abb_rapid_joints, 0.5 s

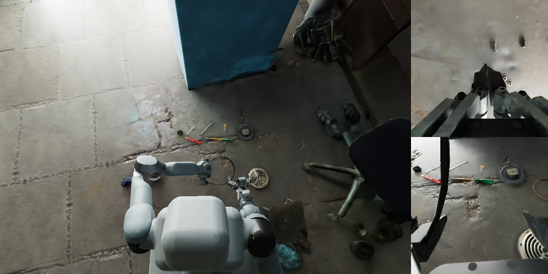R joints -115 72 28 122 11 -13 3, 296 -216 228, 80 11 -59, 14 -99 2, 101. L joints 10 -76 82 -77 45 -12 57, 309 -5 29, 1 1 -100, 12 99 1, 3. Camera 77 -24 1554, 33 0 -94, 0 -100 0
T_ROB_R: MoveAbsJ [-114.8,72.2,27.7,122.4,11.3,-13.3,3.4], vmax, fine, tool0;
T_ROB_R: g_MoveTo 101.4;
T_ROB_L: MoveAbsJ [10.1,-76.1,81.5,-77.4,44.9,-11.6,57.2], vmax, fine, tool0;
T_ROB_L: g_MoveTo 2.6;

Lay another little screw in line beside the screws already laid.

T_ROB_L: MoveAbsJ [13.6,-78.2,79.7,-77.0,43.4,-4.2,59.7], vmax, fine, tool0;
T_ROB_L: g_MoveTo 0.0;
